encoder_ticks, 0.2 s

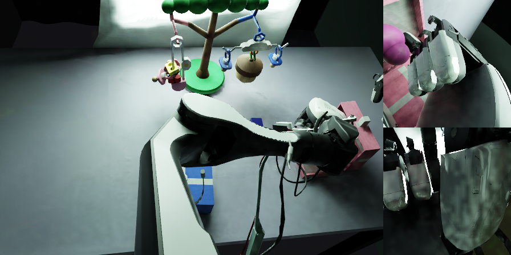R joints -64 -21 54 -9 42 -9, 382 -302 183, -4 56 -83, -100 -7 0, 34, tips 14 101 78, 14 41 83, 21 74 13, 39 72 5, 56 71 -7. L joints 25 -124 84 -92 -55 156, 381 -205 25, -13 -31 -94, 92 -40 0, 37, tips 25 -101 79, 27 -37 82, 20 -73 15, 36 -72 4, 53 -71 -8. Camera -5 209 702, 54 -14 -83, -9 -99 11
1322,1809,2665,1941,2532,1943,34,14,101,78,14,41,83,21,74,13,39,72,5,56,71,-7,2337,635,3009,1003,1419,3819,37,25,-101,79,27,-37,82,20,-73,15,36,-72,4,53,-71,-8

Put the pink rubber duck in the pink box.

1318,1807,2663,1944,2534,1941,32,14,101,79,14,41,83,21,74,13,40,72,5,56,71,-7,2338,634,3007,1008,1418,3815,0,25,-101,79,27,-37,82,20,-73,15,36,-72,4,53,-71,-8
